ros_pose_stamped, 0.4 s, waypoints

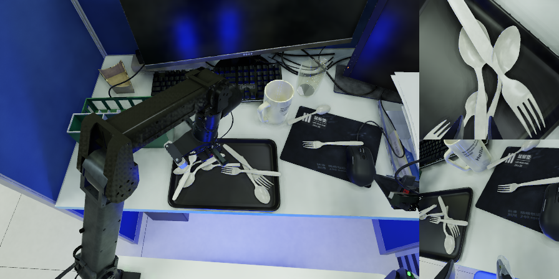R 208 -278 203, 67 45 -59, 16 -86 -48, 30. L 310 106 73, -17 20 -97, 77 63 0, 19. Camera -2 3 723, 49 11 -87, 7 -99 -9
right_pose: {position: {x: 0.2084, y: -0.2778, z: 0.2032}, orientation: {x: -0.892, y: 0.017, z: -0.369, w: 0.260}}
right_gripper: {position: 0.0304}
left_pose: {position: {x: 0.3103, y: 0.1058, z: 0.0729}, orientation: {x: -0.424, y: -0.896, z: -0.055, w: 0.119}}
left_gripper: {position: 0.0193}

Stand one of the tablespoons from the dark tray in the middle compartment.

right_pose: {position: {x: 0.2085, y: -0.2778, z: 0.2033}, orientation: {x: -0.892, y: 0.017, z: -0.369, w: 0.260}}
right_gripper: {position: 0.0301}
left_pose: {position: {x: 0.3061, y: 0.1096, z: 0.0207}, orientation: {x: -0.436, y: -0.890, z: -0.056, w: 0.119}}
left_gripper: {position: 0.0199}
